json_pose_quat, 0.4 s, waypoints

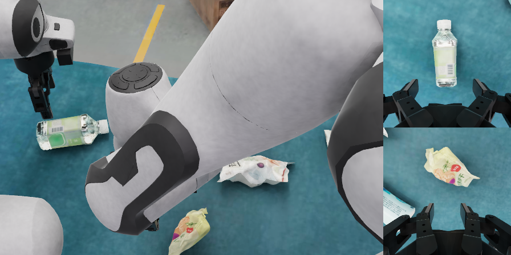R 217 73 120, -1 -1 -100, -99 -17 1, 42. L 435 353 139, 0 0 -100, -95 -32 0, 85. Camera -179 -65 829, 65 11 -76, 17 -99 0
{"right": {"position": [0.217, 0.073, 0.120], "rotation": [0.004, 0.763, -0.646, 0.000], "gripper": 0.042}, "left": {"position": [0.435, 0.353, 0.139], "rotation": [0.002, -0.812, 0.584, 0.000], "gripper": 0.085}}

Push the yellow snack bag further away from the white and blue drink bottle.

{"right": {"position": [0.215, 0.069, 0.031], "rotation": [0.002, 0.763, -0.646, -0.003]}, "left": {"position": [0.479, 0.212, 0.138], "rotation": [-0.001, -0.775, 0.632, 0.002]}}
